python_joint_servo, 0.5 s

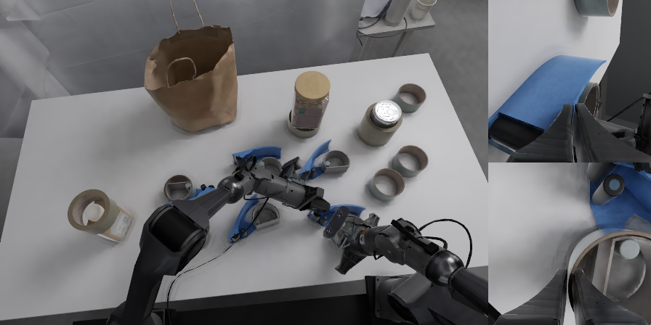R joints 43 63 -18 7 37 -23, 135 -207 48, 17 18 -97, 71 -70 -1, 4. L joints -44 128 -84 -83 54 34, 233 -174 68, -29 -84 -46, -18 -43 89, 0. Camera 15 14 871, 42 1 -91, -11 -99 -6
right.servo_j([0.750, 1.108, -0.305, 0.116, 0.653, -0.402])
right.gripper.move(0.004)
left.servo_j([-0.769, 2.235, -1.465, -1.445, 0.943, 0.593])
left.gripper.move(0.000)

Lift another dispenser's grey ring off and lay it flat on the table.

right.servo_j([0.729, 1.059, -0.364, 0.109, 0.754, -0.398])
right.gripper.move(0.000)
left.servo_j([-0.769, 2.249, -1.452, -1.427, 0.927, 0.593])
